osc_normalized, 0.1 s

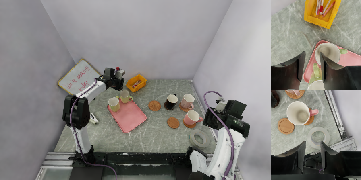R 164 -407 204, 56 -25 -79, -40 -92 0, 38. L 496 150 159, 65 -37 -66, -50 -87 -1, 38. Camera -120 8 816, 66 2 -75, 1 -100 -1

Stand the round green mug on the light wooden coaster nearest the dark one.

[0.000, 0.000, 0.000, 0.000, 0.000, 0.000, 0.16, -0.001, 0.000, -0.021, 0.001, 0.004, -0.001, 0.14]
